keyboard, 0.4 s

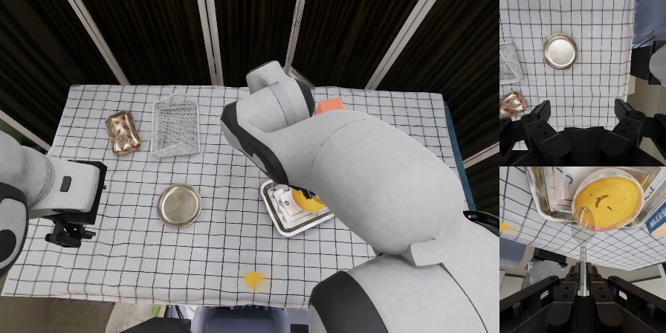R 161 691 206, 40 67 -62, 84 0 55, 8. L -297 539 120, 0 100 2, -4 2 -100, 85. Camera 857, 1 93 37, 100 -1 0

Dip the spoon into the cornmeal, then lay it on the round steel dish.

R> a91 f9 s1 i10 q6 j8 x8 L> a32 r1 s7
